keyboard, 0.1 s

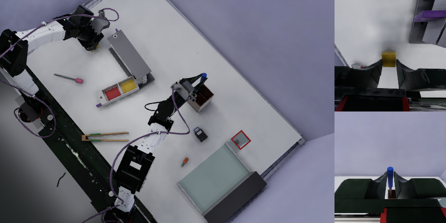R 132 1116 399, 71 -26 65, 67 1 -74, 18. L -347 1324 639, 32 91 25, 59 1 -81, 40. Camera 1356, 0 97 23, 100 0 0

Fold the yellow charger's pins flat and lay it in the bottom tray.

R> x18 L> x20
